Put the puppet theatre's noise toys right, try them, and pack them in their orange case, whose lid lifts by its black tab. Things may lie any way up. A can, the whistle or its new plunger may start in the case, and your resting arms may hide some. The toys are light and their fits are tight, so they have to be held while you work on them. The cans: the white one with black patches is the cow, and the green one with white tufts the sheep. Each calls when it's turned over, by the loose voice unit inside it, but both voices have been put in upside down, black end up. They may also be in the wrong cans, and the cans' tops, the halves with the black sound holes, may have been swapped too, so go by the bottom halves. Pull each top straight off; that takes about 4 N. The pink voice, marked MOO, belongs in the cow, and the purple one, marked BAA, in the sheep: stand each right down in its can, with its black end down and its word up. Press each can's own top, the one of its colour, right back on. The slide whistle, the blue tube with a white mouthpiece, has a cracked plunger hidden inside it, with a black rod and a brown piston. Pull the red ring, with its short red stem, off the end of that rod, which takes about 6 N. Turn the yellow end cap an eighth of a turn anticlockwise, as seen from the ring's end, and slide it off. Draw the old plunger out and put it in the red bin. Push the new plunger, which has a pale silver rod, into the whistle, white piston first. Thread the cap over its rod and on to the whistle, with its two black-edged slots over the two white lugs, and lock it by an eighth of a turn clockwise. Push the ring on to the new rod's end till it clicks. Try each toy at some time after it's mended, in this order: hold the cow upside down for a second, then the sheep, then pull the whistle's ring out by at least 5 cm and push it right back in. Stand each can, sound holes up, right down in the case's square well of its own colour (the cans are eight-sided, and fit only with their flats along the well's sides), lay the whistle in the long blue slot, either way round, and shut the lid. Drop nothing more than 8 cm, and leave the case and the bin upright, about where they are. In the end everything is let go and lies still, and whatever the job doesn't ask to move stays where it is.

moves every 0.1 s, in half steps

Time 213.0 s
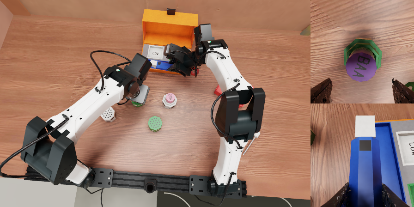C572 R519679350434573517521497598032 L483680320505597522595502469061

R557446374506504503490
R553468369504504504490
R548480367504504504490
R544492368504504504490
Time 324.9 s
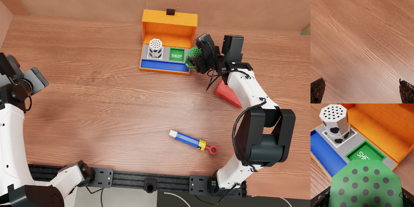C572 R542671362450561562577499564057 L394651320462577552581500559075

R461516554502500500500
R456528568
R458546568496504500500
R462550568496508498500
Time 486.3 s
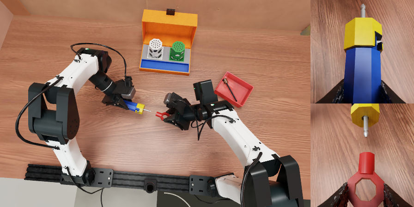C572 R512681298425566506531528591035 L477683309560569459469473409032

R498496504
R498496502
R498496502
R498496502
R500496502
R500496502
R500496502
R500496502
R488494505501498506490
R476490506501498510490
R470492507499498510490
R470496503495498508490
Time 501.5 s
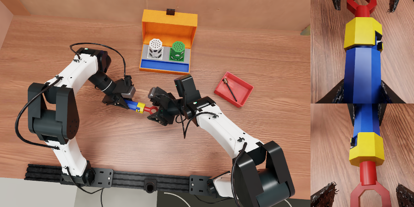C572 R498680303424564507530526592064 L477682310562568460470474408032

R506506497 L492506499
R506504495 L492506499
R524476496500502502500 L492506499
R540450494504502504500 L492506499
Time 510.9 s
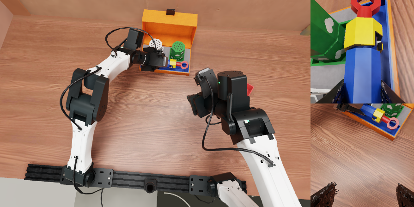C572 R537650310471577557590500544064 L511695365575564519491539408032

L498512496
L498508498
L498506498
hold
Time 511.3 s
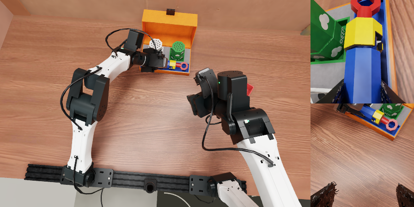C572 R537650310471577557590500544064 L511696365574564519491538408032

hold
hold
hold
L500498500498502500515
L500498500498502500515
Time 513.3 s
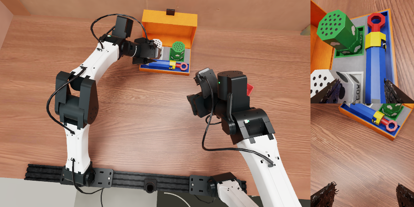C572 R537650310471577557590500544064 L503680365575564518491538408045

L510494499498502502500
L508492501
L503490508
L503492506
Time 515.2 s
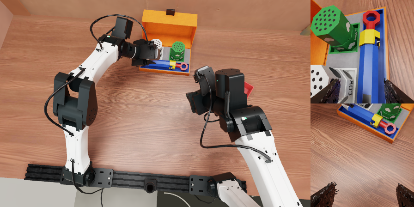C572 R536651314473576559590500543064 L501679362572567518494532406045

R468470619520520498500 L445396419482448502500
R468460637524526500500 L436394407476436502500
R470460639526528500500 L429416400470430501500
R468464639526530500500 L424442394466424501500
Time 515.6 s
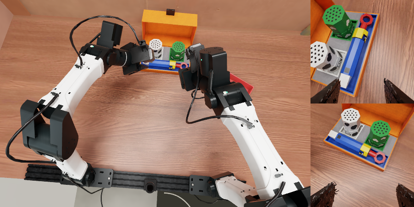C572 R531648336480569570595495532064 L492663346564571530521522405045

R466468640526530502500 L420454395468422499500
R464472640528532504500 L418460395472420496500
R462474640529532505500 L414462395475418492500
R460478636529534507500 L415470397477418490500
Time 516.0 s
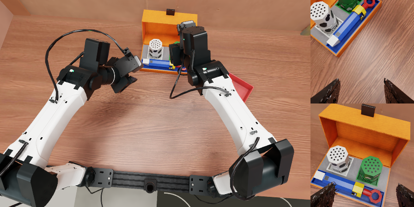C572 R525646359490558581598493517064 L481656328550576542554510417045

R458480636531534509500 L415476399481416488500
R456484634533534513500 L428486418485428489500
R454490633533534513500 L438494437487438491500
R475500621527532510500 L459504466492458495500
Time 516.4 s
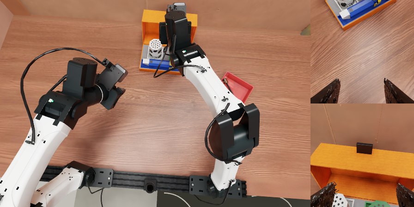C572 R519646382501543590600498500064 L471651316539577551578502438045

R494508609521528506500 L474514480494474497500
R504508586514520505500 L486508495498484498500
R498508568512512503500 L492502503498490498500
R502500542508506503500 L494500503500492500500
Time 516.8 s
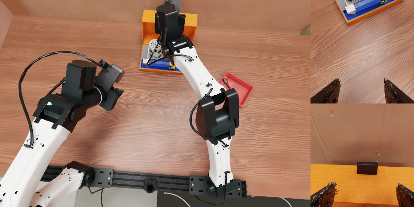C572 R517650395507539592600499492064 L470652315536577552582500443045

R504496526506506501500 L494500503
R505490516506504501500 L494496501
R501488514506504501500 L494494501
R501492512 L494494501
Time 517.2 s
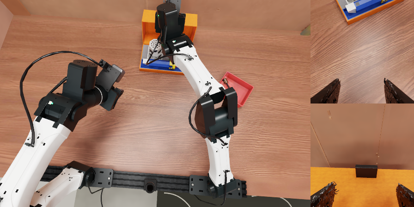C572 R518650396508538592600500492064 L470652315536578552583499444045

R501492512 L494494501
R501494512 L494494501
R501494512 L494494501
R501494512 L496494500
R501494512 L496494500
R501494512 L498494498
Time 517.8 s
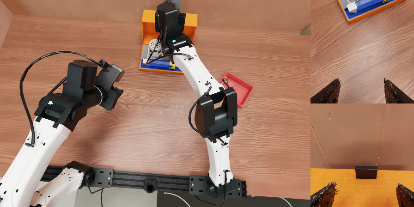C572 R518650396508538592600500491064 L470652315535578552583499445045

R501496510 L498494498
R501500506 L498494498
L498494498
R500498502 L498494498
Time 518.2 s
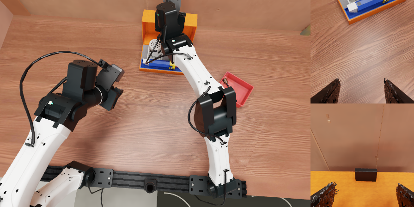C572 R518650397509537593600500490064 L470652315535578552583499445045

R500498502 L498494498
L500494498
L500498500
hold
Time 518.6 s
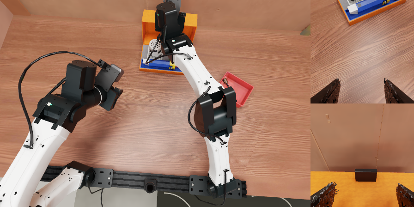C572 R518650397509536593600500490064 L469651315535577553583500445045

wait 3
R501506516
R503512530502500502500
R505526538
R508540539
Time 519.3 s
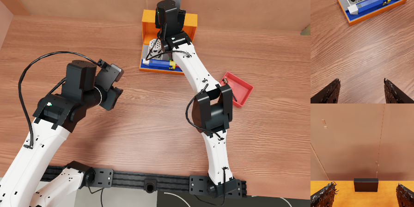C572 R519651402510534594599501489064 L469651315535577553584500445045

R506542540
R501542538
R499536532498494498500
R496532528498494498500
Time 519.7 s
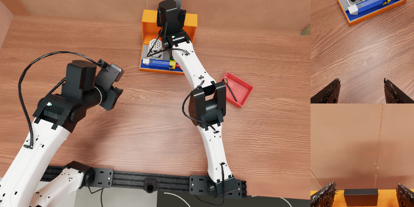C572 R520657409512533594599502487064 L469651315535577553584500445045

R495522516496494498500
R493512507496494498500
R494510499496494498500
R494512497496494496500
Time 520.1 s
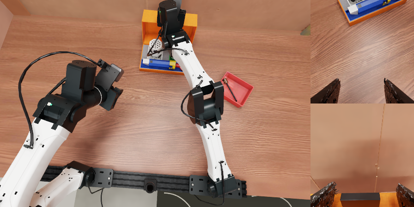C572 R521659411512534593599502487064 L469651315535577553584500445045

R494514497496494496500
R494514497496494496500
R494514497494494497500
R494516497494494497500
R494514497494494497500
R494514497496494496500
R494512497496494496500
R494514497494494497500
R494514497494494497500
R494514497494494497500
R494512497496494496500
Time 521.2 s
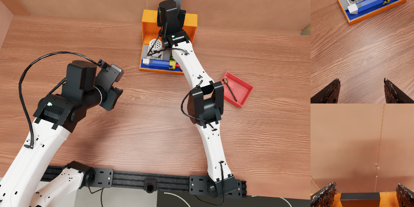C572 R521659411512534593599502487064 L469651315535577553584500445045

R494512497496494496500
R494512497496494496500
R490520495492490497500
R486528495490488495500
R488526495490488495500
R490524495492490495500
R496514496496494496500
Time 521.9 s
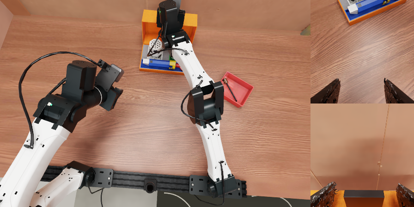C572 R520660411509535593599502489064 L469651315535577553584500445045

R500506498498500498500
R502506498
R500508498
R500508498
R500508498
R500508498
R500508498
R500508498
R498508498
R500508498
R500506498
R500506498
R500506498
R500506498
R498506498498498498495
R498508498498498498495
R500506498498498498495
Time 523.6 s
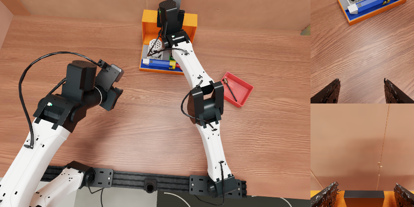C572 R520660411509535593599502489060 L469651315535577553584500445045

R500508498498498498495
R500508498498498498495
R500508498498498498495
R500508498498498498495
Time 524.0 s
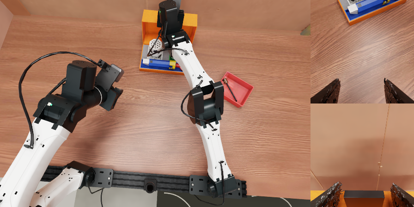C572 R520660411509535593599502489052 L469651315535577553584500445045

R500508498498498498495
R500508498498498498495
R498504498498498498495
R498498498500498500495
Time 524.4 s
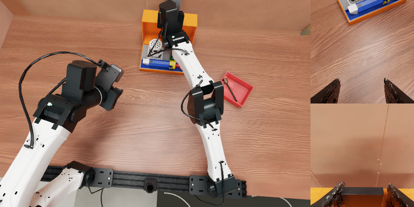C572 R520661410510536593599501489045 L469651315535577553584500445045

R498496498500498500495
R498496498500498500495
R498496498500500500495
R498496498500500500495
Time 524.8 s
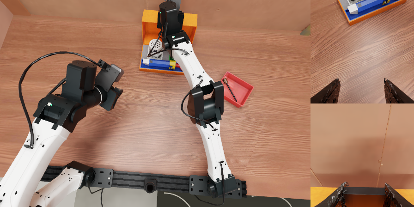C572 R520661411509536593600500491039 L469651315535577553584500445045

R500496498500500500495
R500496498500502500495
R502496498500502500495
R502496498500502500495
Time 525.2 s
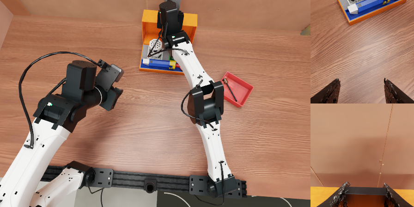C572 R519661411508536593600500491036 L469651315535577553584500445045

R502496498500502500508
R486464479506500501500
R471432462510498503500
R471432448508498503500
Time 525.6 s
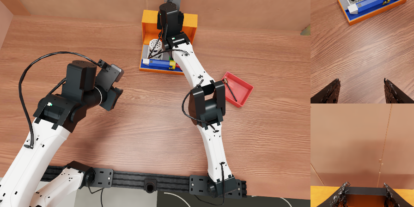C572 R519661409508535593600500492036 L469651315535577553584500445045

R479434442508500505500
R478438436508500505500
R478442432508500505500
R478448428508500505500
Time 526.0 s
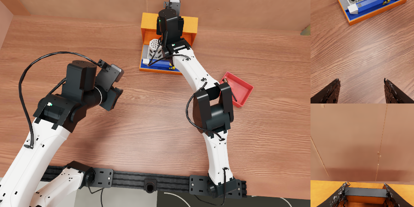C572 R518658401507534594600499493036 L469651315535577553584500445045

R479454426508502505500
R479460422509502507500
R479466420509502507500
R480474415509502507500
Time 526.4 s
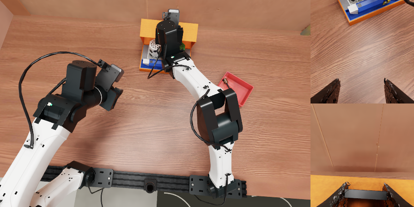C572 R517657390507532594600499493036 L469651315535577553584500445045

R480482413507502507500
R480492411507502507500
R480500413507502507500
R483508417507502509500
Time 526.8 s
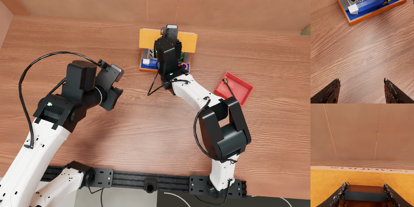C572 R516661375507530595600498493036 L469651315535577553584500445045

R483516419507502509500
R483524423507502509500
R483532425507502507500
R484560431500502504500
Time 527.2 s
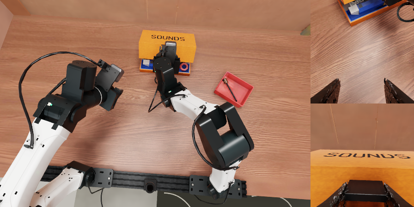C572 R515667365507527596600499493036 L469651315535577553584500445045

R484586435496502502500
R483580447
R484574457
R485566467496500502500
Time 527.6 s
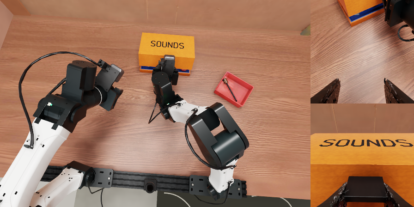C572 R514677357508525596600500491036 L469651315535577553584500445045

R485560471
R486560475494498501500
R486560475492498499500
R486562479492498499500
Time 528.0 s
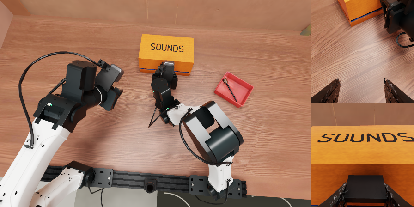C572 R514682355509524597600501491036 L469651315535577553584500445045

R486564483492498499500
R487550487494498501500
R489538489494498501500
R498528496494500501500
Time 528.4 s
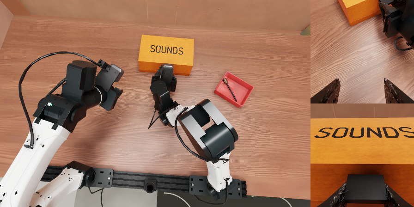C572 R514685354509524597600500491036 L469651315535577553584500445045

R504526504494502501500
R502526504494500501500
R500524502494500501500
R500524502494500501500
R500524502494500501500
R500524502494500501500
R500524502494500501500
R500524502494500501500
R502524502494502501500
R502522500
R502520500
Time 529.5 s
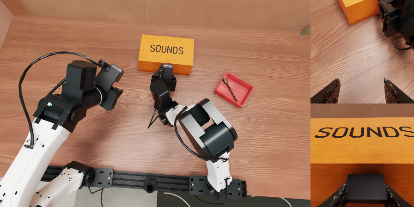C572 R514685355510524597599501490036 L469651315535577553584500445045

R502520500
R502520500
R502520498
R502520498
R502520498
R502520498
R502520498
R502520498
R502516498498500500500
R500512500
R500516498498500500529
R502516498498500498529
R498498500502500500514
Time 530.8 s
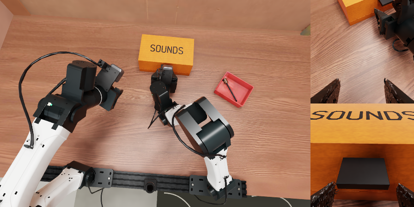C572 R514691354510527596599499490064 L469651315535577553584500445045

R496476500506500503500
R494474501506500503500
R494476501506500503500
R486466475504496502500
R477456446502494500500
R476426416502494500500
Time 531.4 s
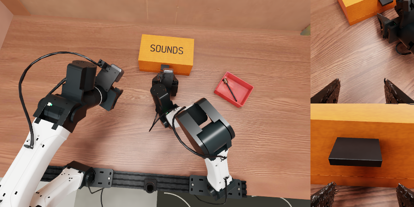C572 R515694349510533594599494491064 L469651315535577553584500445045

R472380406508494503500
R510372427498488498500
R552392449483482489500
R563402460475470488500
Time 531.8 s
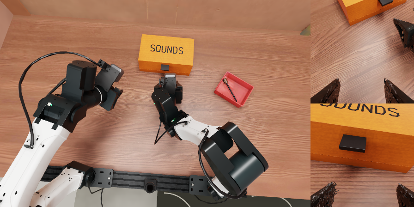C572 R520682336508545589599486498064 L469651315535577553584500445045

R551400465473460492500
R533406447472450500500
R526412435470444505500
R520408426473444514500
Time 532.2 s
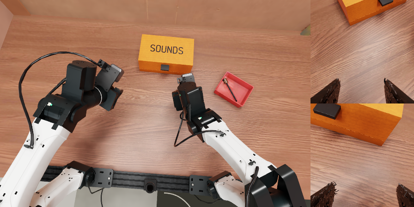C572 R535677324498570571597485518064 L469651315535577553584500445045

R515402420478442520500
R500408434490448523500
R488416451500454524500
R474432478510464517500
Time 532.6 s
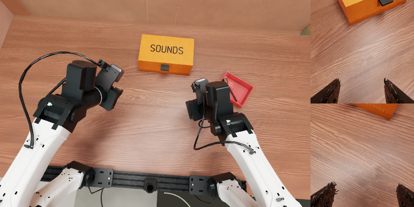C572 R540671311480581555593499536064 L469651315535577553584500445045

R474442496515474511500
R476454504517482507500
R484462503514488505500
R488462505514490503500
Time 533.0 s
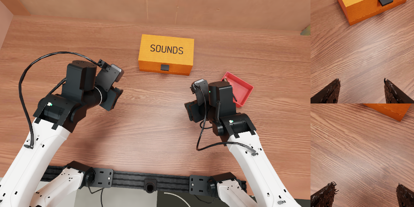C572 R538670310474581553591502541064 L469651315535577553584500445045

R490462505514492503500
R492462505516492501500
R493462507516494501500
R493462507516494501500
R493462507516494501500
R493462507516494501500
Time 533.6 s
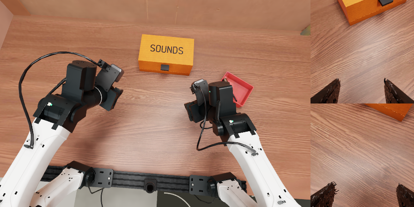C572 R538670310473580553591502542064 L469651315535577553584500445045

R493462507516494501500
R493466507514494501500
R493476507510496501500
R492484505506496501500
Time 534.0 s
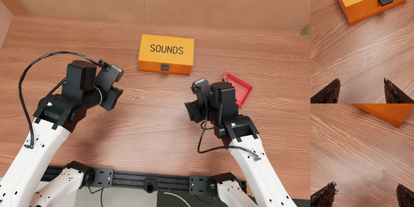C572 R538667310473578556590501543064 L469651315535577553584500445045

R494486505
R494486505
R494486505
R495486507
R495486507
R495486507
R494486505
R494486505
R494488505
R496488504
R496490504
R494490505
R496490504
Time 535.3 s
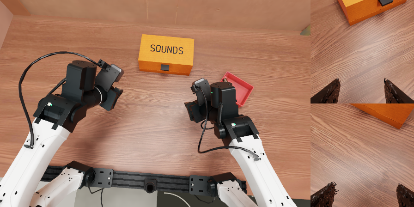C572 R538667310472578556590500544064 L469651315535577553584500445045

R496490504
R496490504
R496490504
R496490504
R496490504
R496492502
R498494500
hold
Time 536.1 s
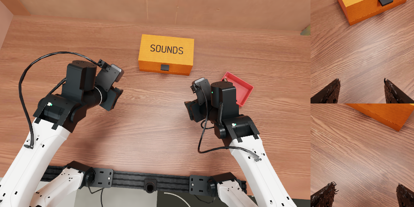C572 R538666310472577557590500544064 L469651315535577553584500445045

hold
hold
hold
hold
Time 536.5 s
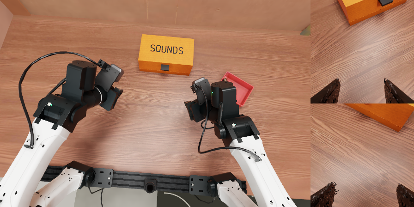C572 R537666310471577557590500544064 L469651315535577553584500445045

hold
hold
hold
hold
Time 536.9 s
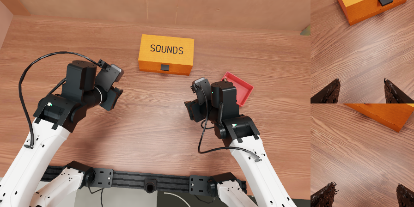C572 R537665310471577557590500544064 L469651315535577553584500445045

hold
hold
hold
hold
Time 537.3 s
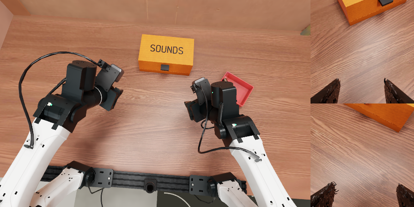C572 R537665310471577557590500544064 L469651315535577553584500445045

done
